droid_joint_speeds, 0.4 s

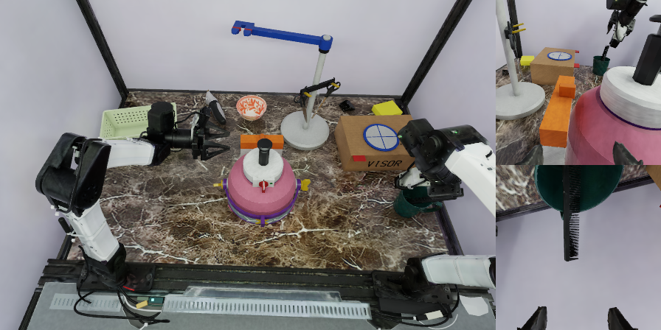R joints 18 72 66 -85 44 -66, 209 -465 208, 15 -67 -73, 96 -7 26, 50. L joints -19 102 53 32 67 9, 341 118 191, 6 -99 -11, -99 -7 12, 55. Camera -198 36 863, 56 2 -83, 4 -100 0

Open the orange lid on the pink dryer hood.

[0.00, 0.00, 0.00, 0.00, 0.00, 0.00, 0.46, 0.08, 0.44, 0.07, 0.75, 0.12, -0.18, 0.41]
